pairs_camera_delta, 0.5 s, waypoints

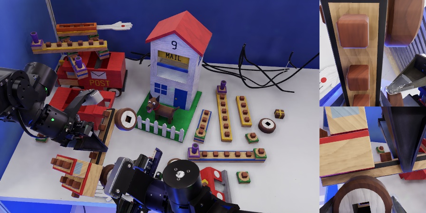R -94 151 590, -85 -15 51, 36 -86 35, 51. L -136 89 616, 68 48 55, 64 -4 -77, 31. Camera 701, 3 -68 -73

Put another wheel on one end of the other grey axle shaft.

R: position x=-3 y=-2 z=+4 rotation rx=+0.1 ry=-0.1 rz=+0.3 grip=-42 | L: position x=-1 y=+0 z=+1 rotation rx=+0.1 ry=-0.2 rz=+0.1 grip=-31
